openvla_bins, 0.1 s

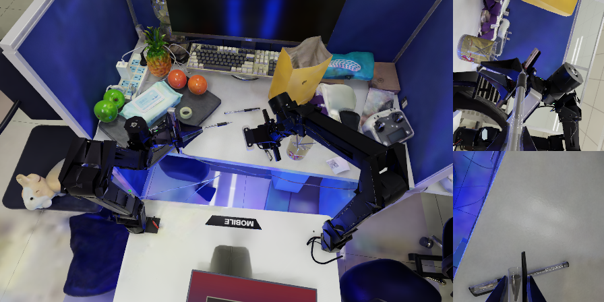R 113 -34 914, -41 24 88, -24 -96 15, 13. L -89 -66 848, 97 -21 13, -5 -68 -73, 8. Camera 894, 1 -47 -88

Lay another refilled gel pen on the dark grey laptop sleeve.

128 132 137 116 131 126 0 128 128 128 168 120 134 0
